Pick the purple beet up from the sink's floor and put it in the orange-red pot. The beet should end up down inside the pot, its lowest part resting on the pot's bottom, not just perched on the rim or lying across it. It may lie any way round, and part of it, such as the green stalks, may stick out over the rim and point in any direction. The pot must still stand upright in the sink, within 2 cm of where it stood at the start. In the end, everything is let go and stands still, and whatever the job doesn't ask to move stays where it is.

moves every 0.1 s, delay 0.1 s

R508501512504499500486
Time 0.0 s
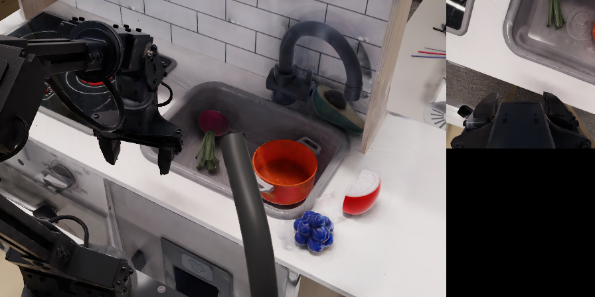C545 R478623364495600507402493519056

R515502524508499501486
R520505529508501501493
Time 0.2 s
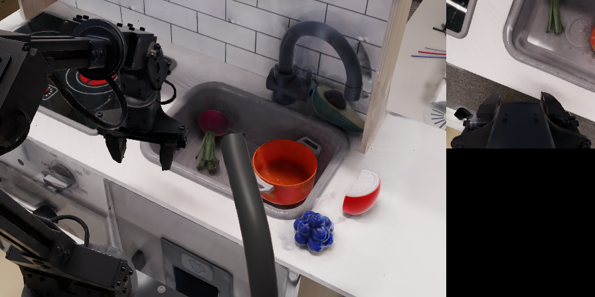C545 R481623369495599512401493515043

R521507528507501501500
R521507528506501501500
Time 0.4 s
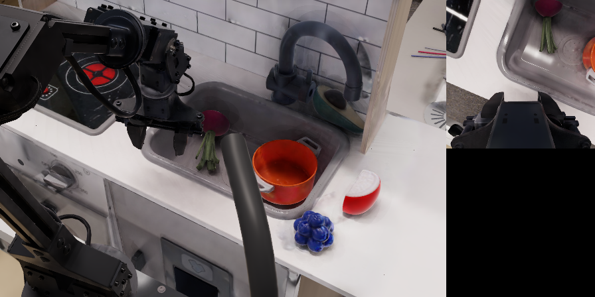C545 R485625375494598518401492514043

R513504517503501500500
R512507516503501501500
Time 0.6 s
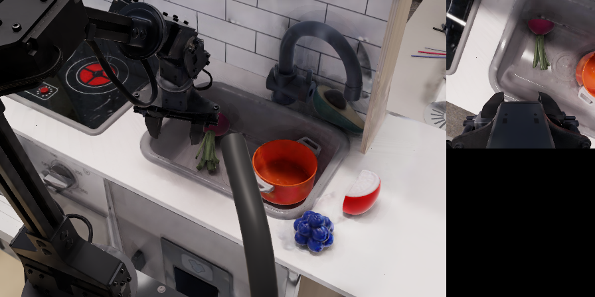C545 R488625379494598520401491514043

R516510523505500501500
R518512525505501501500
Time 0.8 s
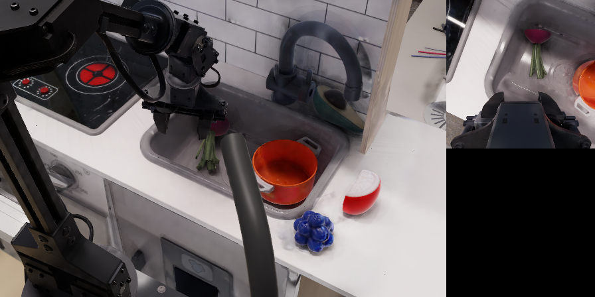C545 R491627384494597524401491512043

R512509516503501500500
R509509512504501500500
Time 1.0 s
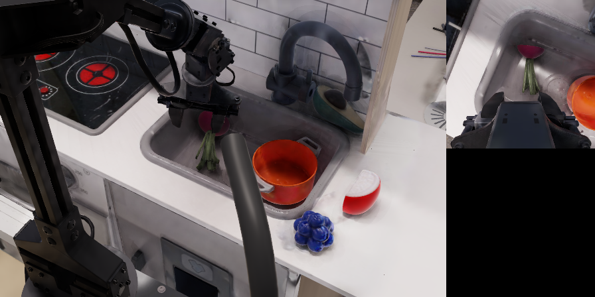C545 R494629387494596526401490513043

R508510511506500501500
R508510509504501501500
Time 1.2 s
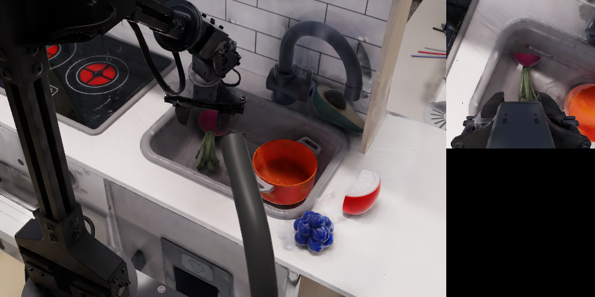C545 R496631390493595530401490510043

R507508508503501500500
R504505506503500500500
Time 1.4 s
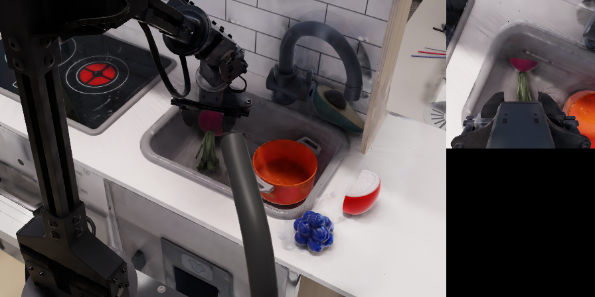C545 R497633392493594532401490510043

R501505502
R500506501
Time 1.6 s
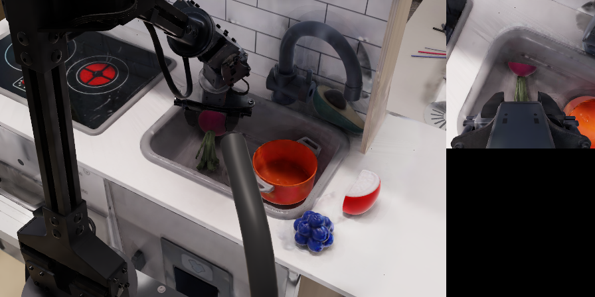C545 R498633393493594533401489510043

R499507500
R498508499
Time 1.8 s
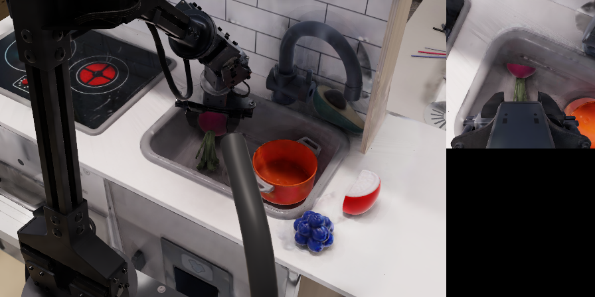C545 R498635393494594534401490510043

R498509499
R498505499
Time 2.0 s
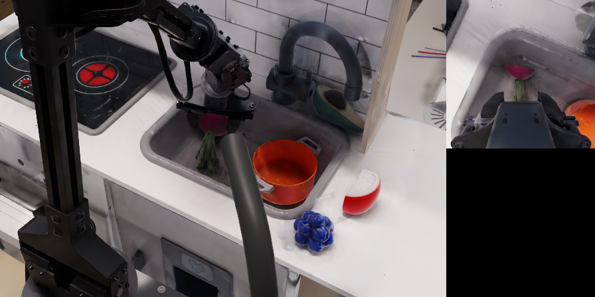C545 R498636394494594535401490510043

R497502498
R497501498
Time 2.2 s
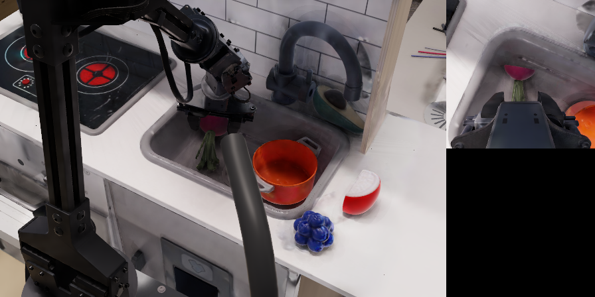C545 R498636394494594534401490510043

R498501498
R498501498
R497501498
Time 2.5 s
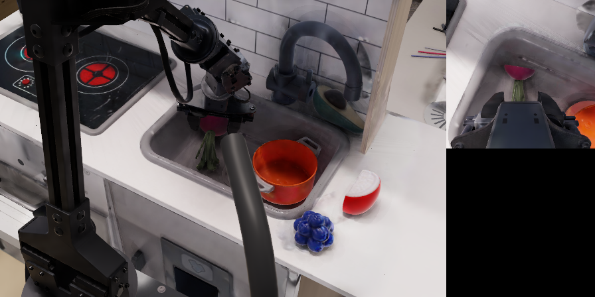C545 R498636393494594534401489510043

hold
hold
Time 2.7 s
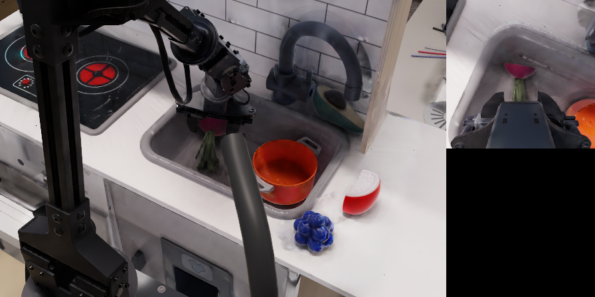C545 R498637393494594534401489511043

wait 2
R498509501
R496517502
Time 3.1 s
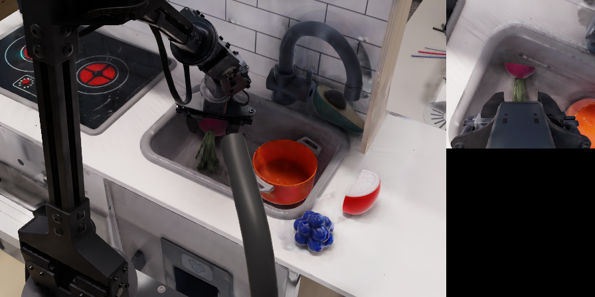C545 R498637394495593536401490512043

R495522500
R493522499
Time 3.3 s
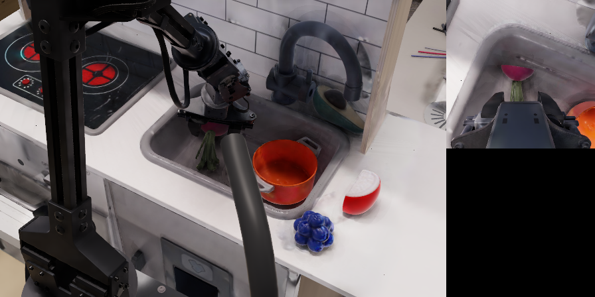C545 R498641394495593536401490512043

R494518499
R495514499
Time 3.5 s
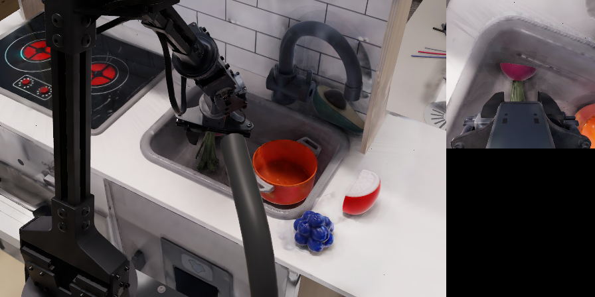C545 R497645394494593535401489512043

R497509500
R497506500
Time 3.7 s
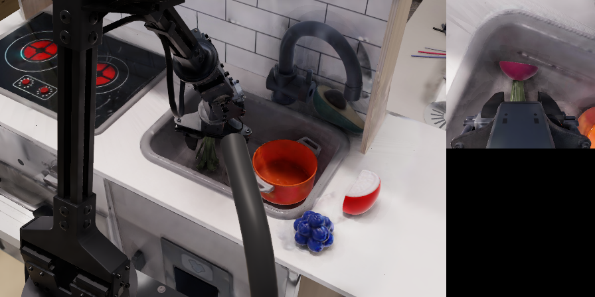C545 R497646394494593535401489512043

R497503500500499500460
R497502500500499500460
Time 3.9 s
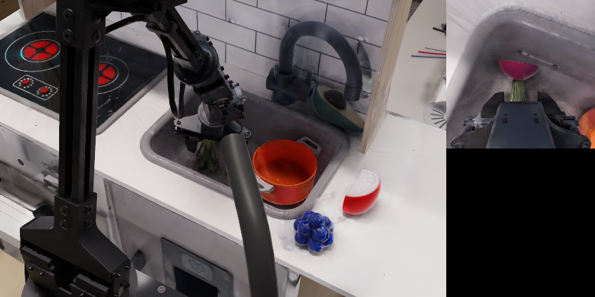C545 R497647394494593535401489512028

R497501499499500501472
R498501500499499501474
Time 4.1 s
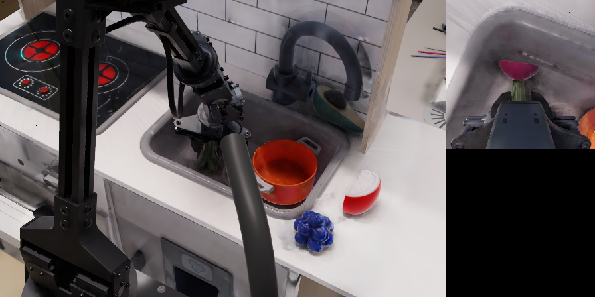C545 R497647394494593536401489512027

R498502500499499501474
R498501500500500500474
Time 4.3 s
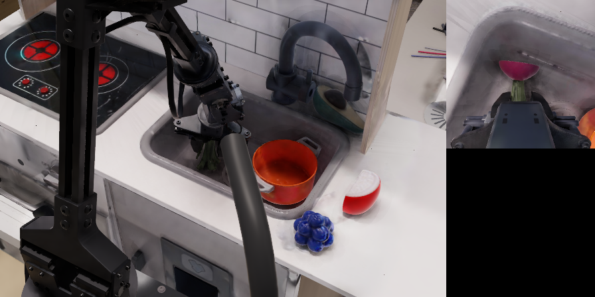C545 R497647394494593536401489513027

R499491498
R499481495
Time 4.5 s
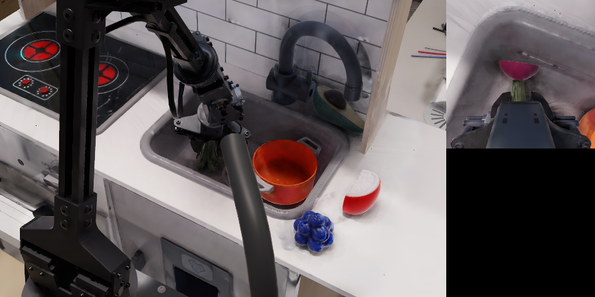C545 R497647393494594535401489513027

R500472495493495497490
R503465497488492494490
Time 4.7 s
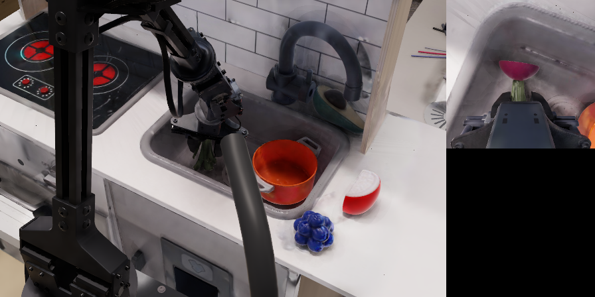C545 R496643390493596526401490511027

R506464503488491493490
R508465502487491492490
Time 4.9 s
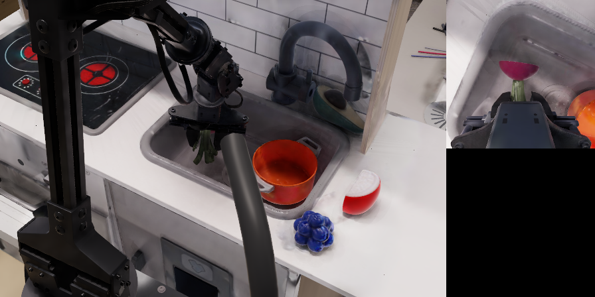C545 R496637389495599515400494505027

R511471500487491492490
R513474500487491493490
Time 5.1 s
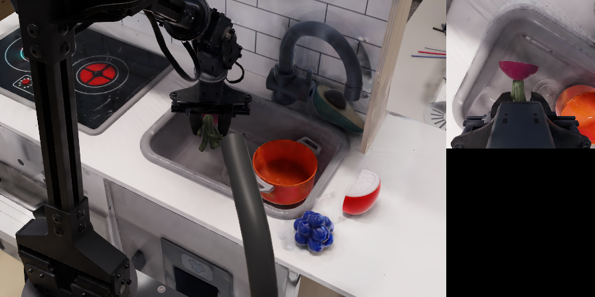C545 R498632389499600504400500497027

R508484501493495496490
R504493503
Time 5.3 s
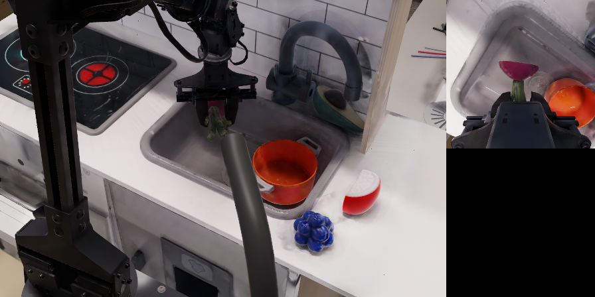C545 R500628389503600497400502493027

R501497501
R501497501
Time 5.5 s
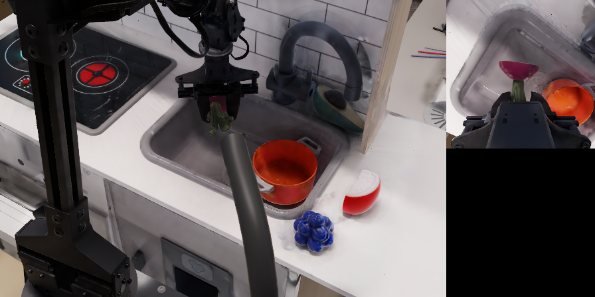C545 R500628389503600497400502493027

R502497501
R502497501
R501498501
hold
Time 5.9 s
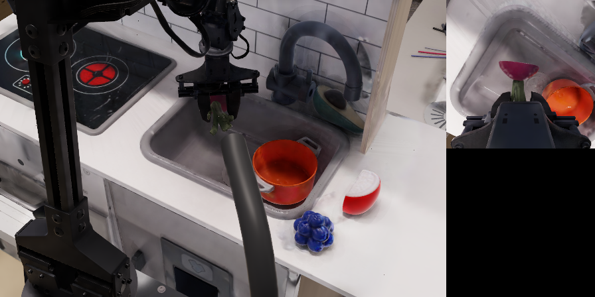C545 R500628389503600498400503493027

hold
R507499496495496498490
R513498492489492496490
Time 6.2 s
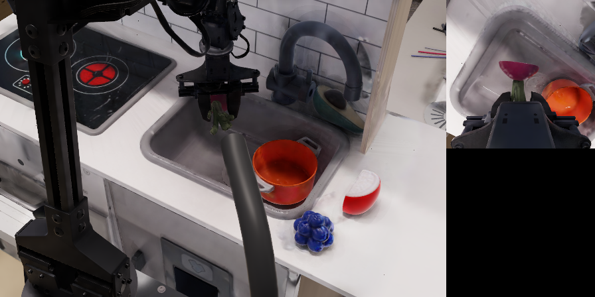C545 R501627388504600495400504491027

R517498491487491495490
R519500490486491496490
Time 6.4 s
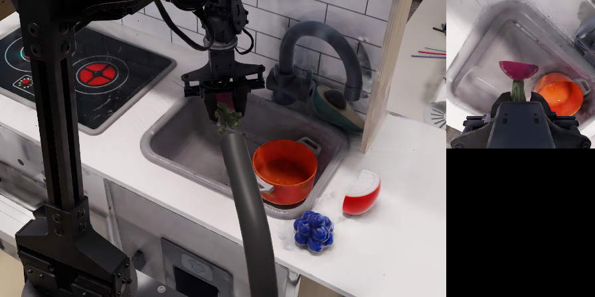C545 R504626386509599486402507483027

R519500489486491496490
R520501489486491496490
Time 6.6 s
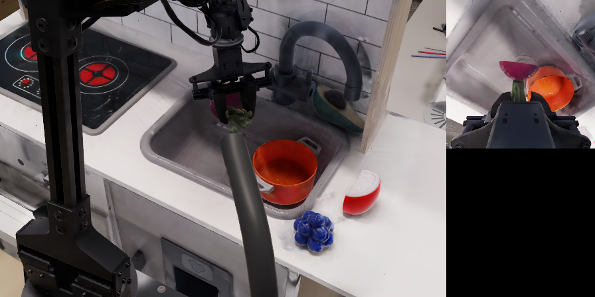C545 R507625385514596477404508475027

R521501488486491496490
R522502488486492496490
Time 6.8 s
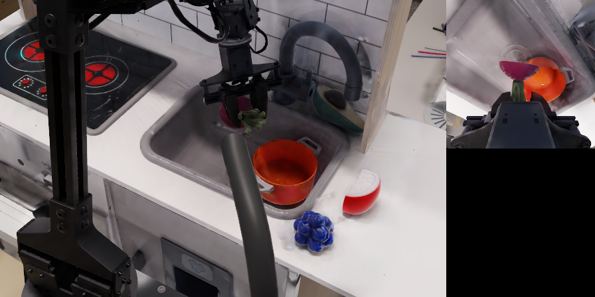C545 R511625382519593469406508467027

R521503488486492496490
R520504488486491496490
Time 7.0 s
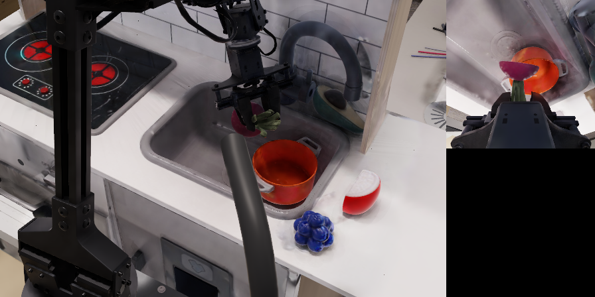C545 R515625380525589461409508460027

R520505488485491496490
R520507487485491497490
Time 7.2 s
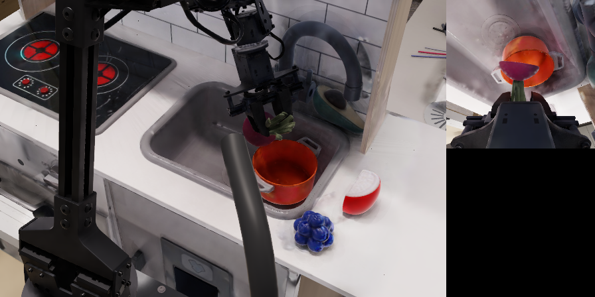C545 R519625378532583454412507452027

R515512490486492497490
R511515491486492496490
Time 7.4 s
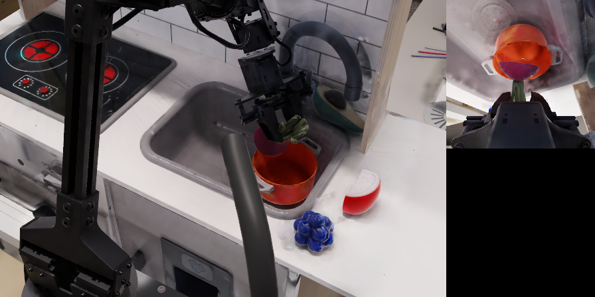C545 R523627376537577449416505446027

R506518494491495498490
R500519497496499501490
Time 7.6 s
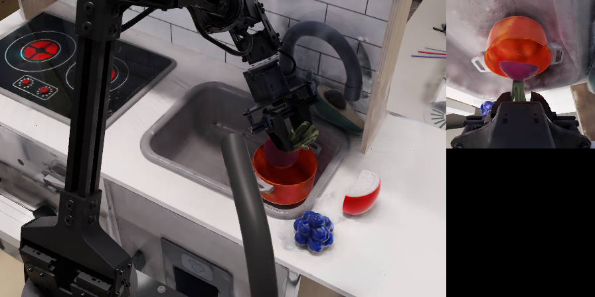C545 R525629375541573445418503443027

R499517498
R500514498
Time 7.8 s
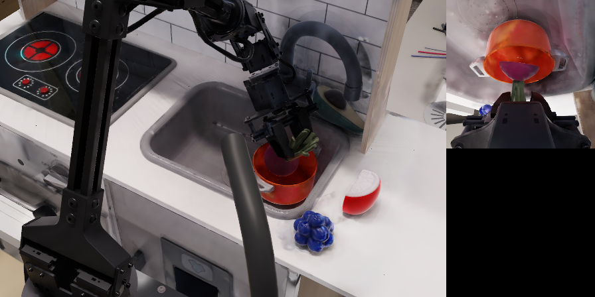C545 R525632375540572444418502443027

R500512498
R500511498
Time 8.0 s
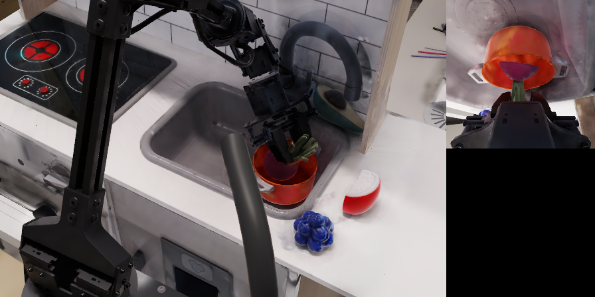C545 R525634375540572444418502443027

R500511497
R500511497
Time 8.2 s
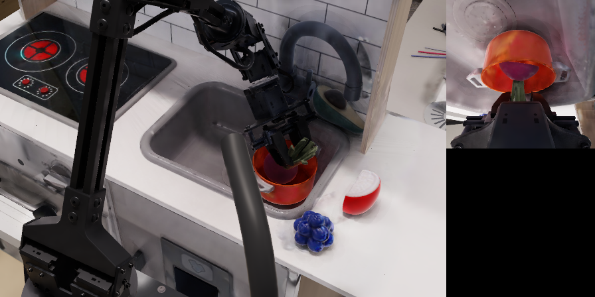C545 R525635375540572444418502443027

R500511497
R500507498
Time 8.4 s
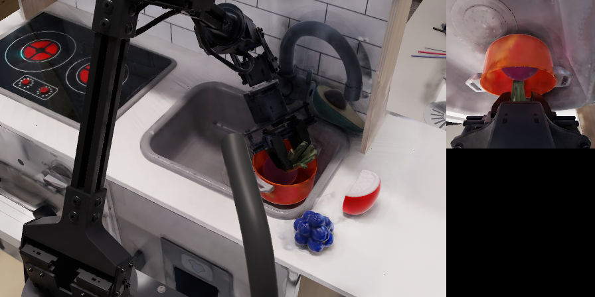C545 R525637375540572444418502443027

R500505498
R500503497
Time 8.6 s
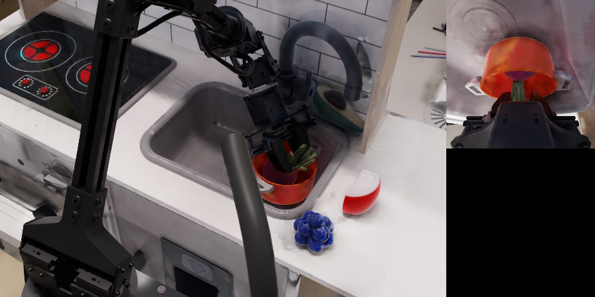C545 R525637375540572444418502443027

R500503498
R500504498
R500503498
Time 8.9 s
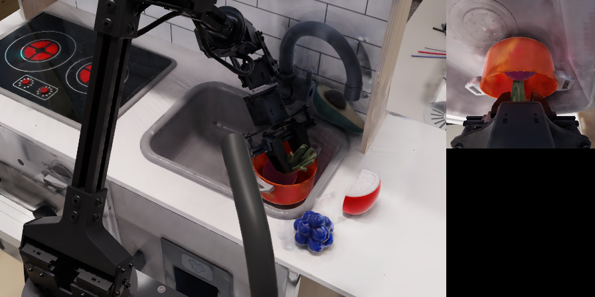C545 R525638375540572444418502443027

R500502498
R500501498
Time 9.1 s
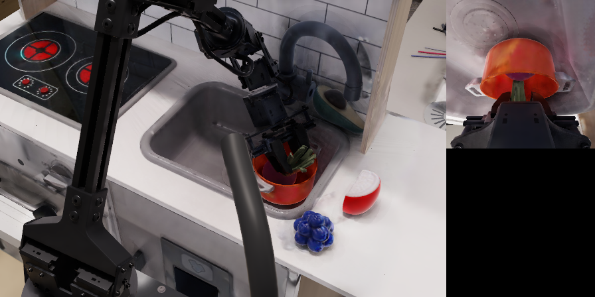C545 R524638375540572444418501443027

hold
hold
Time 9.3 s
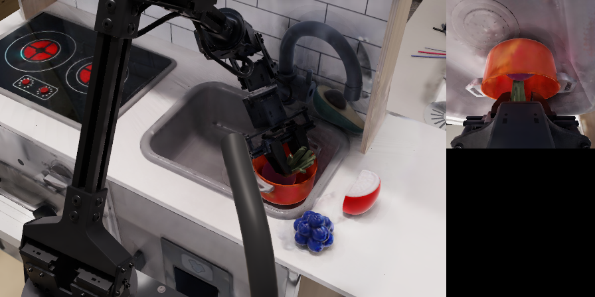C545 R524638375540572444418501443027

hold
R500500500500500500514
R499499501500500500514
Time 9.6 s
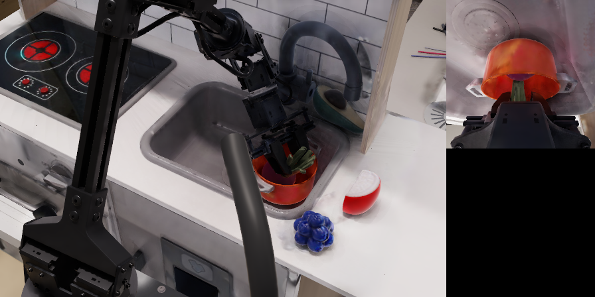C545 R524638375540572444418501443028

R498490504500500500514
R496483506
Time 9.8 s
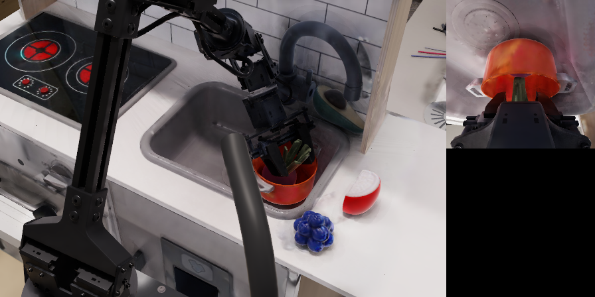C545 R524638374540572443418501443040

R492471508500500500512
R489461514501499500511
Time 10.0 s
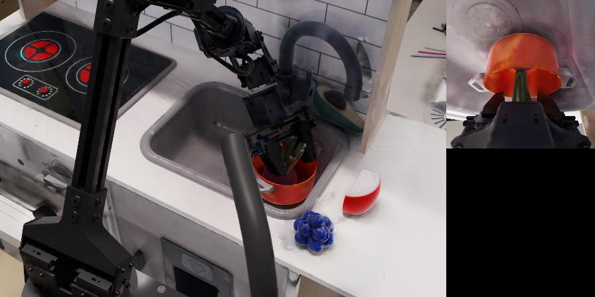C545 R524634375540570441417500444046

R486457515502499500506
R485458513
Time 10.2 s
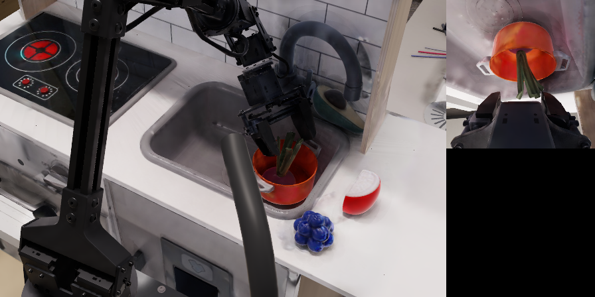C545 R521626377540570441417500444052

R487466509
R489473506
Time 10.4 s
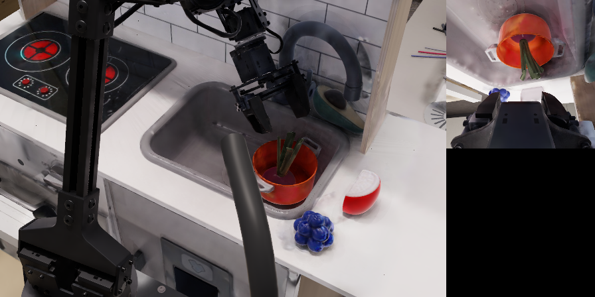C545 R519619379541571442418501443052

R492484504
R496492503
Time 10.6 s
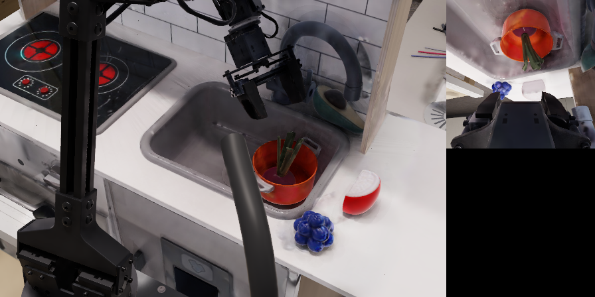C545 R518616379541571442418501443052

R497496502
R497497502
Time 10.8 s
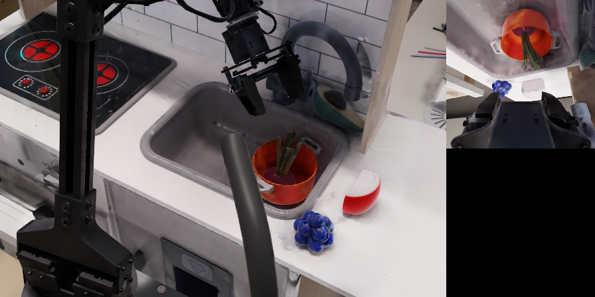C545 R518616380541571442418501443052

R498497502
R497496501
R498497501
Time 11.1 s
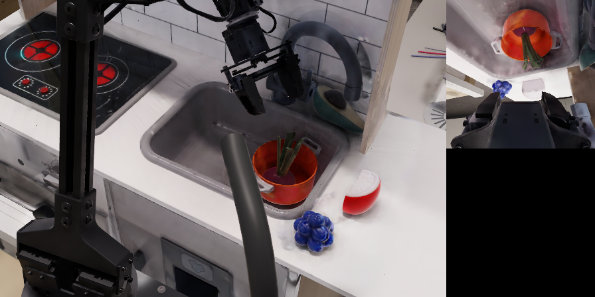C545 R518615380540571442418501443052

R499498501
hold
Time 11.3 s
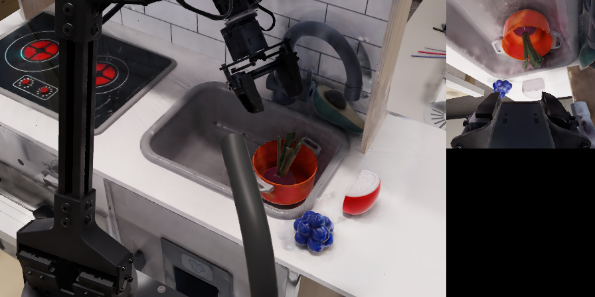C545 R517615380541571443418501443052

hold
hold
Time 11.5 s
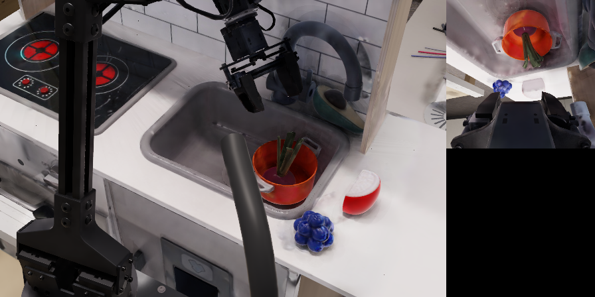C545 R517615380541571443418501443052

hold
hold
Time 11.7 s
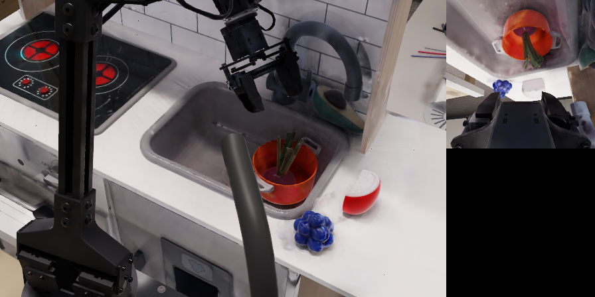C545 R517615380541571443418501443052

hold
hold
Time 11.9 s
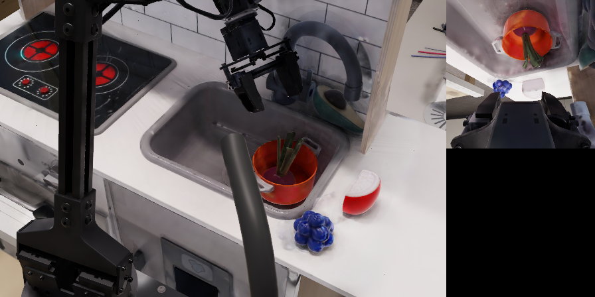C545 R517615380541571443418501443052

hold
hold
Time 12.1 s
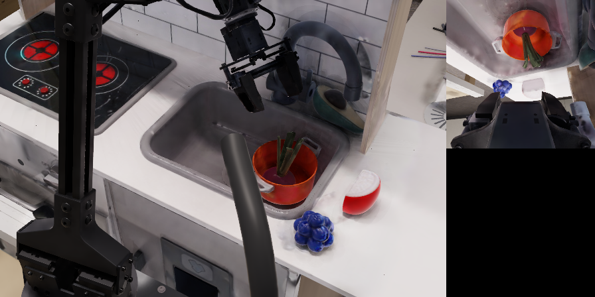C545 R517615380540571443418501443052

hold
hold
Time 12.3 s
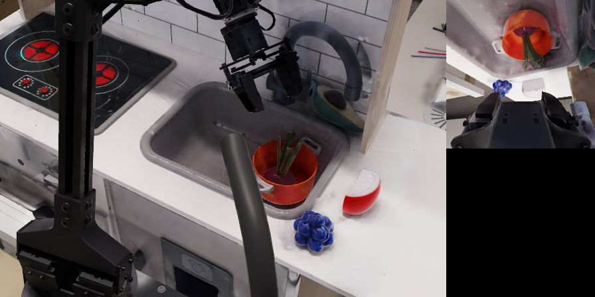C545 R517615380540571443418501443052

hold
hold
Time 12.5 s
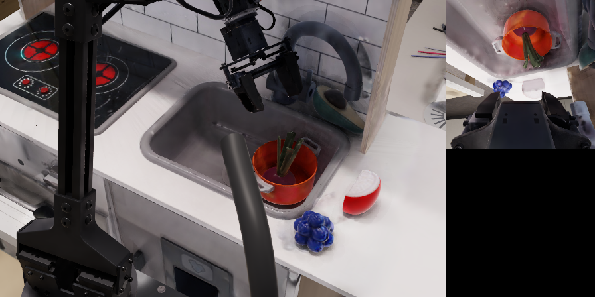C545 R517615380540571443418501443052

done
